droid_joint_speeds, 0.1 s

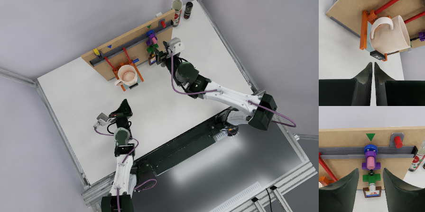R joints 34 91 68 24 33 1, 456 -112 314, 100 0 3, 0 -100 -2, 42. L joints -25 74 22 45 -13 -57, 354 148 161, 97 -21 -12, -2 -58 81, 3. Camera 166 55 958, 10 -6 -99, -49 -87 1

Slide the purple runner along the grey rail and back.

[0.00, 0.00, -0.04, 0.03, 0.01, 0.00, 0.51, 0.00, 0.00, 0.00, 0.00, 0.00, 0.00, 0.97]
